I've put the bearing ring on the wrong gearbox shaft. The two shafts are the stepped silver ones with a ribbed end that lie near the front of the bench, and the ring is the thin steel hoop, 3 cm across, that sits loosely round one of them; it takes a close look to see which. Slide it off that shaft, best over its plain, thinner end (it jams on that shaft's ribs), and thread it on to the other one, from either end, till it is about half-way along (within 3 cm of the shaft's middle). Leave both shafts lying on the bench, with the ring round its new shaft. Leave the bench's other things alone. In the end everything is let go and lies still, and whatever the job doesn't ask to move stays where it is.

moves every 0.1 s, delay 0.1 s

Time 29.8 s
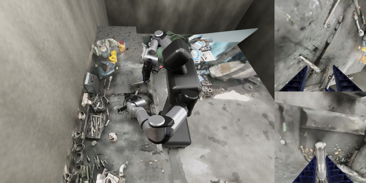C555 R521759456491600499525501403019e554678517 L484745394471577557446438556051e529659300

R508525504e508522502
R505520500
R502512499
R503508499
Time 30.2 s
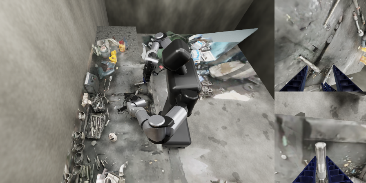C555 R523767457492600499523501403019e558683518 L484745394471577557446438556051e529659300

R502504498
R503503498e503506500
R503502499e503505501
R502501498
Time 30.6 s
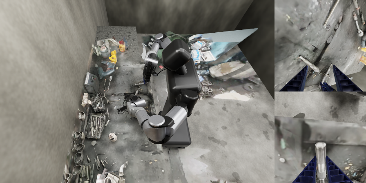C555 R523768457493600499523501403019e558685518 L484744394471577557446437556051e529659300

R501501498
R502501498
hold
hold
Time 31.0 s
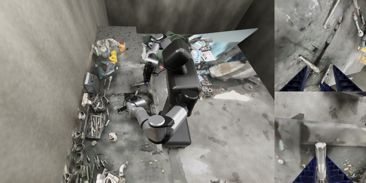C555 R523768457493600499523500403019e558686518 L484744394471577557446437556051e529659300

hold
R500500500500500500527
R500500500500500500527
R500500500500500500522
R500500500500500500505
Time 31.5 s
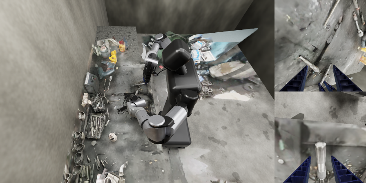C555 R523768457493600499523500403043e558685518 L484744394471577557446437556051e529659300

hold
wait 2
R500494500
R500488500
R499477500
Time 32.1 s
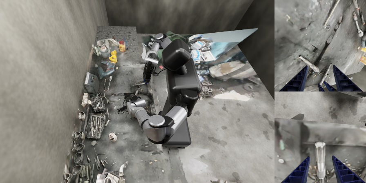C555 R523766456493600498523500403046e558683518 L484745394471577557446437556051e529659300

R499469500
R497466501e502488502
R497468501e502491501
R498478499
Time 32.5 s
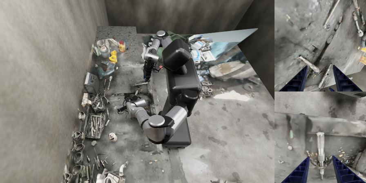C555 R524753456494600498523500403046e558678519 L484745394471577557446437556051e529659300

R498485500
R500492500
R500497501
hold
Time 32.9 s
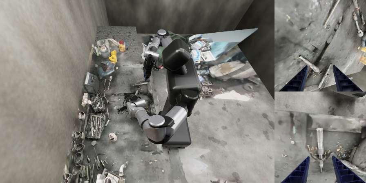C555 R523749456494600498523500403046e558676519 L484745393471577557446437556051e529659300

hold
hold
hold
hold
